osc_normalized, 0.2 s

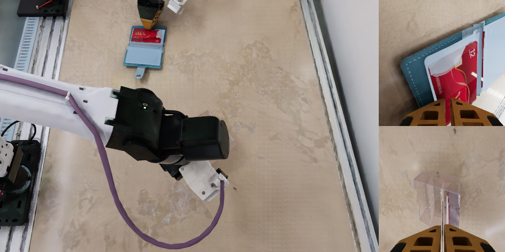R 411 -290 137, 37 28 -89, -73 -50 -46, 0. L 285 155 22, -19 -63 -75, -22 -72 66, 0. Camera 382 -537 753, 2 44 -90, 100 -3 1

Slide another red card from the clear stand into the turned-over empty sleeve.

[0.004, 0.001, 0.001, -0.001, -0.004, -0.006, 1.00, 0.000, 0.000, 0.000, 0.000, 0.000, 0.000, 1.00]
